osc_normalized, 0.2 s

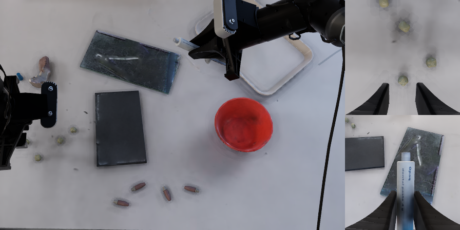R 407 -68 113, 2 77 -63, 100 0 4, 16. L 246 252 40, 1 0 -100, -100 -9 -1, 28. Camera 4 8 704, 41 -5 -91, 2 -100 6

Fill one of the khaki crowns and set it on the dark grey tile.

[0.000, 0.000, 0.000, 0.000, 0.000, 0.000, 1.00, -0.001, -0.001, -0.042, 0.000, 0.000, 0.000, 0.43]
